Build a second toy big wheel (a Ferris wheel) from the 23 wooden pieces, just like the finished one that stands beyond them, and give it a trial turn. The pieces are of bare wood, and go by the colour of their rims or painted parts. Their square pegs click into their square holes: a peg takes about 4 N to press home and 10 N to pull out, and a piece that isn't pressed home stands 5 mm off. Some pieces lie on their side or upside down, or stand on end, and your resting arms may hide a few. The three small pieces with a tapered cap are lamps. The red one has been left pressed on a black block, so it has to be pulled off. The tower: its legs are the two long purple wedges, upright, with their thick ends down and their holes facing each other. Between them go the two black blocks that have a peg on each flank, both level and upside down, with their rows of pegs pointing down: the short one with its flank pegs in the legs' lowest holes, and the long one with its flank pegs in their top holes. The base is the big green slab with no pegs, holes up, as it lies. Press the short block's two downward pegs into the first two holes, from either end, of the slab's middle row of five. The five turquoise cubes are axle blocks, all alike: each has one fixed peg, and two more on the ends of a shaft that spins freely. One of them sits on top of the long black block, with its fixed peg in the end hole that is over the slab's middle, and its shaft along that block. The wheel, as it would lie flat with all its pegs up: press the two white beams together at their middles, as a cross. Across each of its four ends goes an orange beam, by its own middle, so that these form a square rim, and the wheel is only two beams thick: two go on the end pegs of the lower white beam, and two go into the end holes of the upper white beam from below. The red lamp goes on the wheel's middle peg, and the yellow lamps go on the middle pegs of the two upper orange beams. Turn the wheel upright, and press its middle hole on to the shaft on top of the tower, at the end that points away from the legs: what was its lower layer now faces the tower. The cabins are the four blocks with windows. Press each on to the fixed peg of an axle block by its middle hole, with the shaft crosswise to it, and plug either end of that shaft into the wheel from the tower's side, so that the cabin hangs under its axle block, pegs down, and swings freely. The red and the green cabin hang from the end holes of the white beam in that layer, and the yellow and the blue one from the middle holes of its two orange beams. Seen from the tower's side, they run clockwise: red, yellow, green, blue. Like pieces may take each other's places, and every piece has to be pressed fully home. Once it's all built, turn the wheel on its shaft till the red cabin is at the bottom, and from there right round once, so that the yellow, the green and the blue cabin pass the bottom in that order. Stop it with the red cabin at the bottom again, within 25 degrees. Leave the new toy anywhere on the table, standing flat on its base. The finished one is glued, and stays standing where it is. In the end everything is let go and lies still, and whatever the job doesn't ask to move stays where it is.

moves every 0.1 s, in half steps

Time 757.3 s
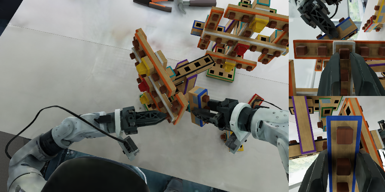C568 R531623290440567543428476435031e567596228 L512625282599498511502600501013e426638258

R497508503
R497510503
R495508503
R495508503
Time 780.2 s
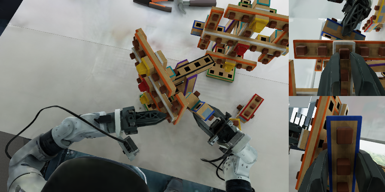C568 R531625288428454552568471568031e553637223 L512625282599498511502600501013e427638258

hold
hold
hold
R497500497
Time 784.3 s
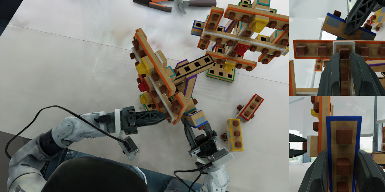C568 R527627284459446574588496547031e547641208 L512625282599499511501600501013e426638258

R477502491503490495490 L499500506
R482500494501492496490 L499500504500498500490
R489500496502494498490 L501500504
R493500497500496498490 L500500502
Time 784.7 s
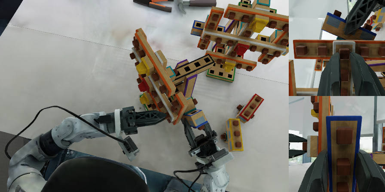C568 R527627284459446574588497547031e547641208 L512625282599499511501600500013e426638258

R498500498500498500490 L500500500500500500490
R498500500
hold
hold
hold
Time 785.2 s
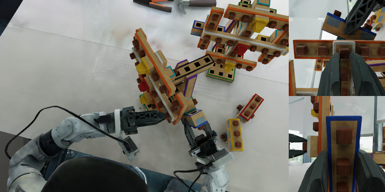C568 R527627284459446574588497547031e547641208 L512625282599499511501600500013e426638258

hold
hold
hold
hold
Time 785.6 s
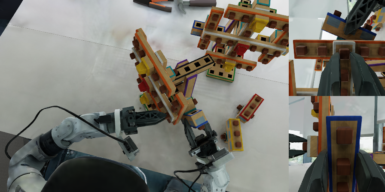C568 R527627284458446573588497547031e547642208 L512625282599499511501600500013e426638258

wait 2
R498500498500500500525
R498500498500500500525
R503498497500500500520
R516496498
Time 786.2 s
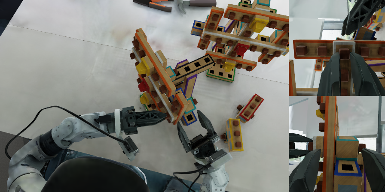C568 R525627283455446571586495550055e547641208 L512625282599499511501600500013e426638258

R520490489
R523488483498506502500
R523488483498506502500
R521488485499504504500
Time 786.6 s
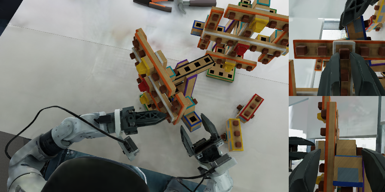C568 R527625280455446572586495550055e548640205 L512625282599499511501600500013e426638258

R520488489
R520490489
R520490489
R520490487498506502500
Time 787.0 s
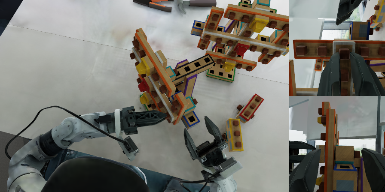C568 R528624278456446572586496550055e549638203 L512625282599499511501600500013e426638258

R517492492
R514496497
R513498501
R513500501
R513500501
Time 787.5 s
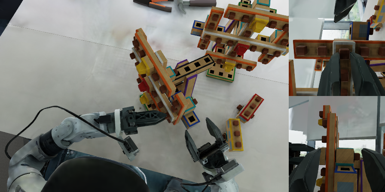C568 R529622277456446572586496550055e550637202 L512625282599499511501600500013e426638258

R513502501
R511500502
R506500501
R504502501
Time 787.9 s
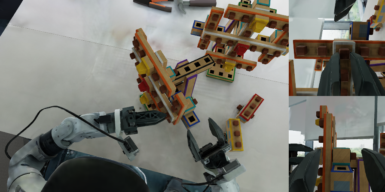C568 R530622277458446573587496548055e550637202 L512625282599499511501600500013e426638258

hold
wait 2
L500512502514500507490
L500526502528500514490
L499534504537500518490
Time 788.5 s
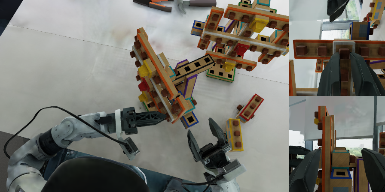C568 R530623277458446573588497548055e550637202 L512627282599503511496599510013e426637258

L497536507537498518490
L498536509537498518490
L496536511537498520490
L495536513537498520490
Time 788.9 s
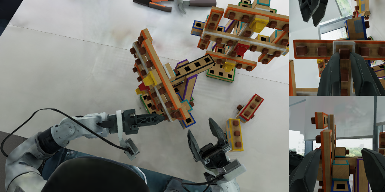C568 R530623277458446573588497548055e550637202 L512633283599511513485594531013e425636259

L493536516539498520490
L493532516537498518490
L493528516531498518490
L493522514526498515490
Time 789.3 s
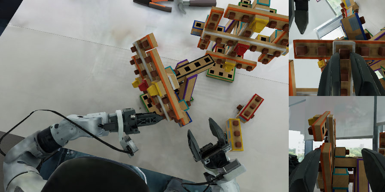C568 R530623277458446573588497548055e550637202 L511638285597518517476584549013e425635259

L494514510517498511490
L494514510514498509490
L494514511516498509490
L495516513519498510490
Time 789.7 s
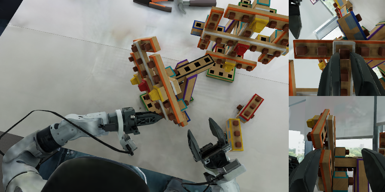C568 R530623277458446573588497548055e550637202 L510641287596521519472577557013e424635260

L495516513519498512490
L494512510514498509490
L495508507507498505490
L497504505
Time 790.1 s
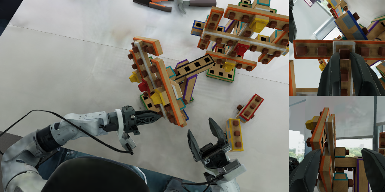C568 R530623277458446573588497548055e550636201 L510642288595523521469572562013e424634260

L498502502
L498502502
L498502502
L498502502
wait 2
R521508503487506495500 L498502502500500500514
R545518508472514492500 L498502502500500500509
R560522511463518492500 L500500500500500500506
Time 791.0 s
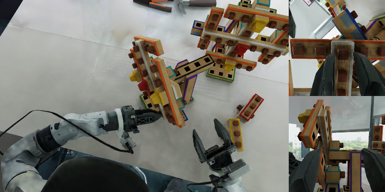C568 R535625278460456580590498544055e553632199 L509643289595523522468572562022e424634259

R563520515464520494500
R565520514461520492500 L482494492
R565522514461520492500 L462490488
R565520514463520492500 L449466485500504500534
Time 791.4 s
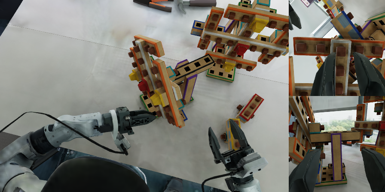C568 R547630280468480592594502533055e559622196 L504643288594525522466571562029e420632258

R565520514464522494500 L449442485500506500534
R545512508476516495500 L468450487498506498520
R539510508479512497500 L487440488495508497500
R541510507478512495500 L494428493496508499500
